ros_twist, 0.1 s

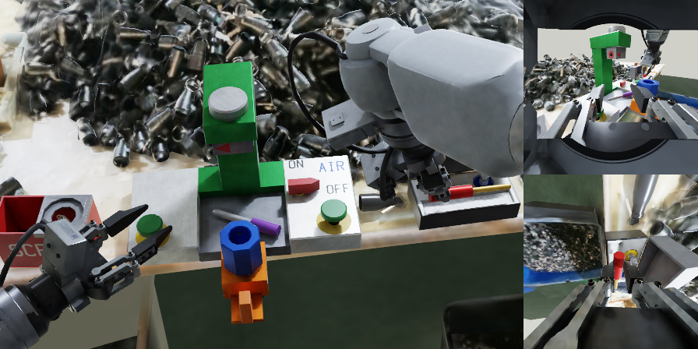R 664 -246 58, 18 -36 -92, 98 4 17, 17. L 611 139 122, 62 -78 0, -78 -62 0, 50. Camera -4 -1 850, 68 0 -73, -8 -99 -7

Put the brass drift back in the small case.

right_twist: {linear: {x: 0.010, y: -0.012, z: -0.034}, angular: {x: -0.04, y: -0.03, z: 0.02}}
right_gripper: {position: 0.000}
left_twist: {linear: {x: 0.000, y: 0.000, z: 0.000}, angular: {x: 0.00, y: 0.00, z: 0.00}}
left_gripper: {position: 0.050}
